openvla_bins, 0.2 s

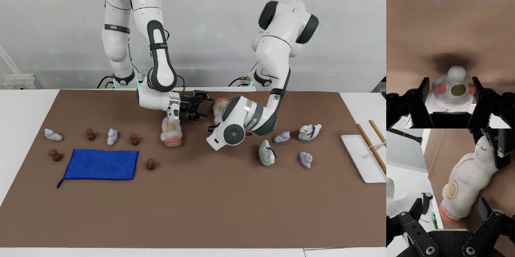R 81 -101 1047, 91 9 41, -30 83 47, 84. L 138 -1 1059, 1 -6 100, -100 -6 1, 66. Camera 875, 2 -60 -80

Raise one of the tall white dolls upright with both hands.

128 128 128 128 128 128 246 128 115 119 105 126 129 75
